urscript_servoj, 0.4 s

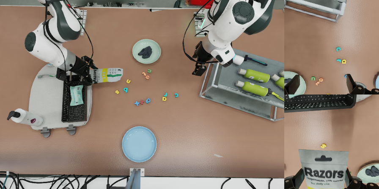R joints 11 5 12 -128 37 137 86, 492 -222 204, -2 45 -89, -100 -3 1, 80. L joints -21 -4 -3 -121 -10 119 -104, 477 276 296, -2 -11 -99, 99 -11 -1, 89. Camera 882 21 1035, -33 0 -95, 0 100 1
servoj([0.1992, 0.0830, 0.2109, -2.2271, 0.6393, 2.3882, 1.4980]) # right
rq_move(27) # right
servoj([-0.3661, -0.0659, -0.0462, -2.1058, -0.1663, 2.0691, -1.8074]) # left
rq_move(0) # left

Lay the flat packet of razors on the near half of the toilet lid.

servoj([0.1318, 0.0152, 0.1534, -2.3222, 0.6920, 2.3505, 1.3163]) # right
rq_move(141) # right
servoj([-0.3301, -0.1885, -0.0056, -2.2317, -0.1557, 2.0519, -1.6853]) # left
rq_move(12) # left
